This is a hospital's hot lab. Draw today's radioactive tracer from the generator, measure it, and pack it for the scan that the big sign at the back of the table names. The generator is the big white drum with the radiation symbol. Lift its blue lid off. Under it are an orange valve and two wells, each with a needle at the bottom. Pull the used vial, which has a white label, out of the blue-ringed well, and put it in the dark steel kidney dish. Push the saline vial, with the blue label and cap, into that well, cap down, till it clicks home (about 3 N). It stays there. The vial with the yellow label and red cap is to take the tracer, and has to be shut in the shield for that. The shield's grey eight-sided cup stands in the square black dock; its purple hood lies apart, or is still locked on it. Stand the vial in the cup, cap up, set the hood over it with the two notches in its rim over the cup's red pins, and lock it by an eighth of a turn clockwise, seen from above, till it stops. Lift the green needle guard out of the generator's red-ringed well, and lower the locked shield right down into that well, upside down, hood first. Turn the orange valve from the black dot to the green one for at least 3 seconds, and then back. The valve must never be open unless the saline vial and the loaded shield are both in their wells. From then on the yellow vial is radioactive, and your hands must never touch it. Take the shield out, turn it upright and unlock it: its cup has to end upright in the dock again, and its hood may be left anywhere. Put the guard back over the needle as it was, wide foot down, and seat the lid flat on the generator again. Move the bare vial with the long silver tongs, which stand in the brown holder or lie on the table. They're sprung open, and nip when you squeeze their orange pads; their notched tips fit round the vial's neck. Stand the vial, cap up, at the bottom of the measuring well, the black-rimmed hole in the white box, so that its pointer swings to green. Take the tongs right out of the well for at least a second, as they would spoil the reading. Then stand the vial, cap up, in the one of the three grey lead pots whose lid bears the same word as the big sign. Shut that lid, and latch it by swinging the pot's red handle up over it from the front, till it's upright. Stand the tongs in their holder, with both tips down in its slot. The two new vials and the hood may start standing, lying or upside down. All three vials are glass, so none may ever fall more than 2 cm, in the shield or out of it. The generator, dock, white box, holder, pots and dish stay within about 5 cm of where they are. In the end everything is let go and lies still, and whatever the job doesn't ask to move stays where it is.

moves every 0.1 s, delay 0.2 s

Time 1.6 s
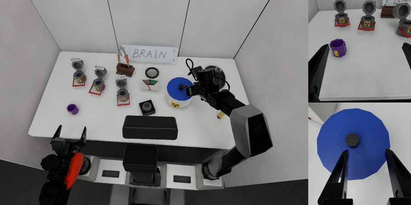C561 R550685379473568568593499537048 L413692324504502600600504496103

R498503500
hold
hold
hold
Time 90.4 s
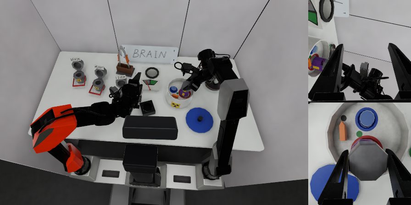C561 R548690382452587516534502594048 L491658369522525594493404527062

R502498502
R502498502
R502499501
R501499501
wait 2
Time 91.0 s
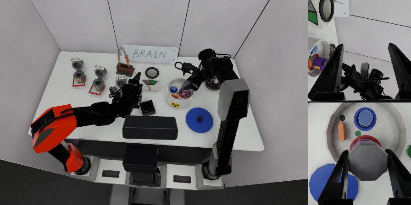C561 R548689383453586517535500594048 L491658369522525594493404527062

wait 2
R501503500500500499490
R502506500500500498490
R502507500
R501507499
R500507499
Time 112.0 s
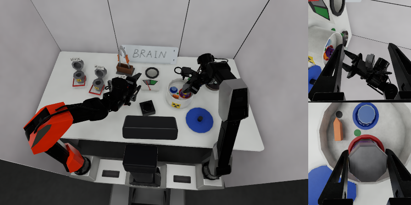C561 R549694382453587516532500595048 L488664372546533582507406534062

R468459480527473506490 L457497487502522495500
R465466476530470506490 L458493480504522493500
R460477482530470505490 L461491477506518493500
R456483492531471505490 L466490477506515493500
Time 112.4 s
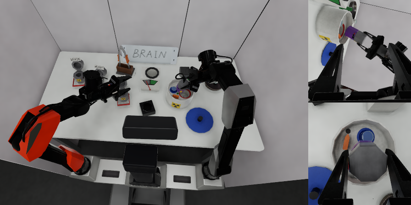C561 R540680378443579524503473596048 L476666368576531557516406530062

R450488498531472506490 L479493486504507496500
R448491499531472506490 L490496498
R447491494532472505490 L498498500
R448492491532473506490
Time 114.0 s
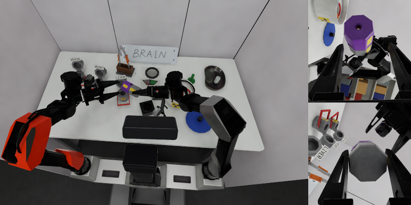C561 R484669357404527509472413459048 L465663361587522544514403522062

R499494501
R500495501
R500497500
hold
hold
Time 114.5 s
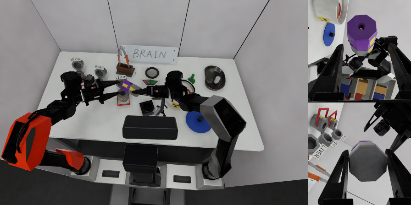C561 R484668358404526509473413458048 L465663361587522544514403522062

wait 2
L508504507499500498500
L516508513498501497500
L523513514497502498500
L526515514496501500500
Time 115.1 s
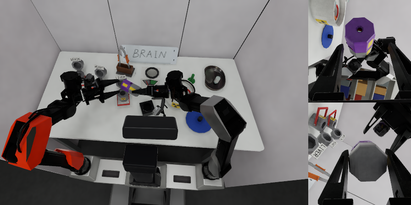C561 R484667358404525509473414458048 L466662362587520546512403520062

L522512509497501501500
L518508506
L510505503
L505502501
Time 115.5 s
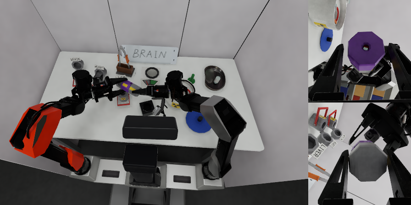C561 R484667358404526509473414458048 L474667367587521545512403523062

L503502500
L502501499
L502501499
L502500499
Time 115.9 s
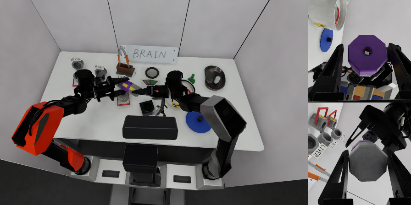C561 R484667358404526509473413458048 L475667367587521545512403523062

hold
hold
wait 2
L500500500500501500460
L500500500500501499460
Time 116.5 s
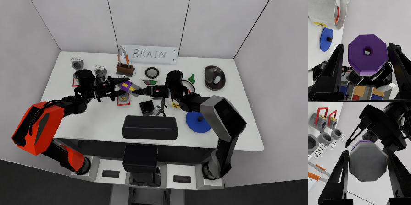C561 R484667358404526509473413458048 L476667367587521544512404524062

L500500500500500500460
L500501500500500500460
L500500500501500500460
L499500500500500500460
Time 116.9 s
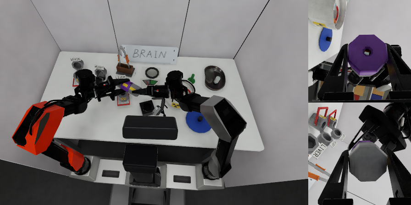C561 R484667358404525509473414458048 L476667367587521544511403523048

hold
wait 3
R500500501499500500515
R500500501500500500515
R500500500500500500513
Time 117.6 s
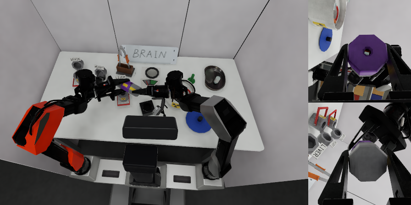C561 R484667358404525509473414458048 L476667367587521544511403523048

R500502499
R500502500 L500498500
hold
R500502500
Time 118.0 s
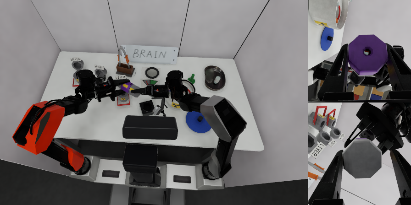C561 R484667358404525509473414457062 L476668367587522543512404525048

R514498499
R528494498
R543484506494506500500
R549476513489511500500
R549468522482519500500 L504508501513504509490
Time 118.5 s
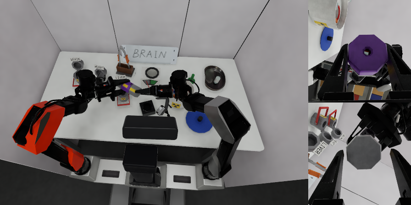C561 R490666358404526509473413459062 L476668367587522543512404524048

R546463529476526501500 L508517501525508517490
R541463524480525502500 L511524500526510520490
R537467517484521503500 L512526499525512521490
R522480508491512502500 L511526499525513520490
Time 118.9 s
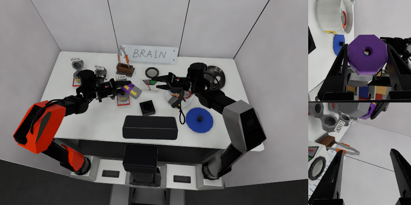C561 R508657366409531526467406496062 L477671367587524543527404497048

R509490503499504501500 L511524499525513519490
R502498501 L511525497525514520490
L511525496525515520490
L511524496524516519490
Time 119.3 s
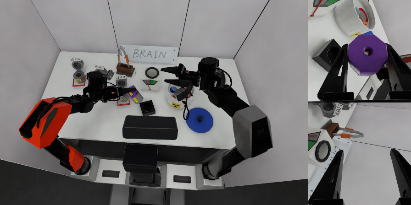C561 R516649369412532536470405511062 L480680367586532539548425454048

L510524495524517519490
L510524494524518519490
L510524494523519518490
L509521494520517515490
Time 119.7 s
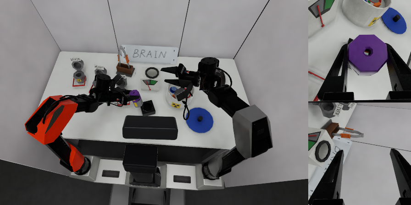C561 R516649369412532536470405511062 L484688366585541533548465420048

L507519494517515513490
L504512495508508508490
L502507497500502503490
L501502499
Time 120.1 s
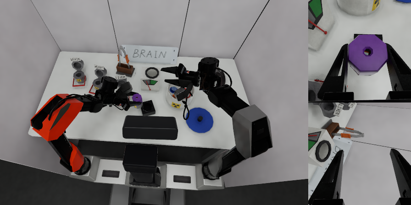C561 R516650369412532536470405511062 L486694364583549527532499405048

L501502500
L501502500
L501502500
hold
hold
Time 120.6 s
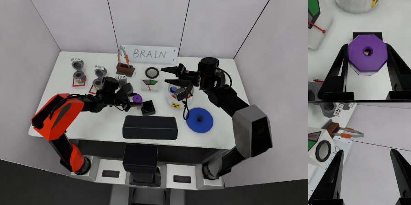C561 R516650369412532536470405511062 L486695364583550527531500405048

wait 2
L517500502500501501490
L534500504500501502490
L537507503
L529516501499503502490
L514516500498502502490
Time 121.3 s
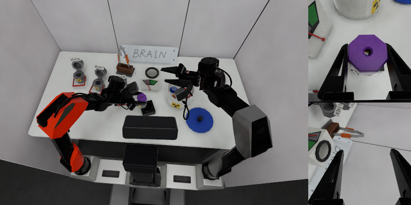C561 R516650369412532536470405511062 L494694365582550527531501405048

L506508500
L501502500
hold
hold
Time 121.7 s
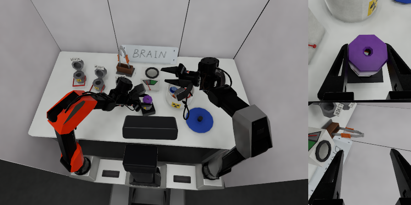C561 R516650369412532536470405511062 L499699365581553524529500404048

hold
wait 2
L500502500
L500505500
L500508500
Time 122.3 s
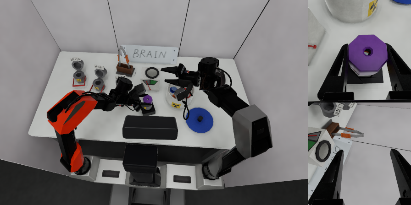C561 R516650369412532536470405511062 L499699365582552525529500404048

L499509500
L499510500
L499510500
L499511501
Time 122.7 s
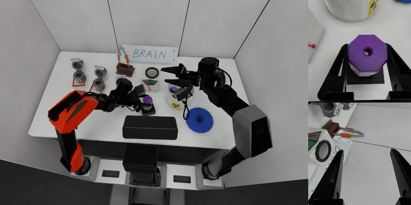C561 R516650369412532536470405511062 L499701365582552525529500404048

L499511501
L499510501
L499510500
L499510500
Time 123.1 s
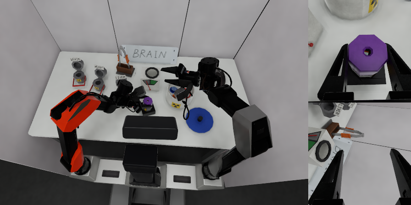C561 R516650369412532536470405511062 L499704365582552525529500404048

L499511501
L499511501
L499509501
L499508501
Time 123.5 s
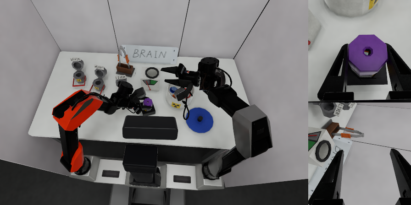C561 R516650369412532536470405511062 L499706365582552525529500404048

L499507501
L499507500
L500507500
L500506501
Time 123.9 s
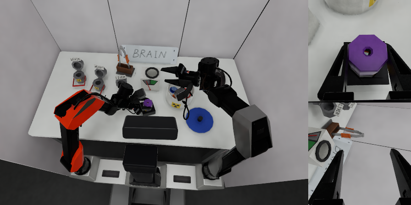C561 R516650369412532536470405511062 L499708365582552525529500404048

L499506501
L499506501
L499506500
L499506500
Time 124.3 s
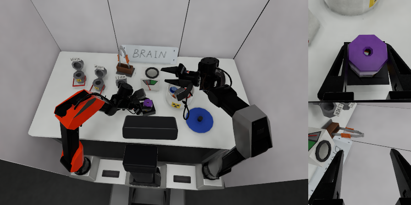C561 R516650369412532536470405511062 L500708365582551525529501404048

L499506500
L500500500500500500490
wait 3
L499500501500491500490
L499500502500481500490
L500500500501474501490
